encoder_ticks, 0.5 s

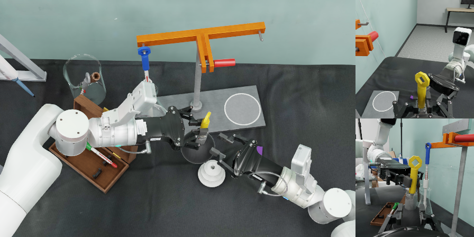R joints 35 35 -58 -63 62 -30 47, 518 -47 189, 40 90 18, 91 -41 0, 30. L joints -53 36 60 -71 -54 5 -49, 537 0 234, 23 -95 -22, -97 -24 1, 14. Camera 106 15 1126, 45 3 -89, 7 -100 0
2444,2446,1387,1337,2748,1707,2588,30,1448,2455,2736,1245,1435,2106,1495,14

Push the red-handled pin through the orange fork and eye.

2656,2618,1342,1036,2426,2032,2384,28,1547,2416,2680,1115,1433,2131,1964,0
